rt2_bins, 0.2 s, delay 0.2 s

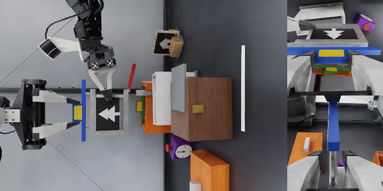R 170 11 225, 5 97 -22, 100 -4 7, 23. L 166 53 304, 1 0 -100, 1 100 0, 40. Camera -297 11 227, 98 1 -17, -17 0 -98

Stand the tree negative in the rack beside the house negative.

0 128 128 128 128 128 128 155 128 128 128 128 128 128 255
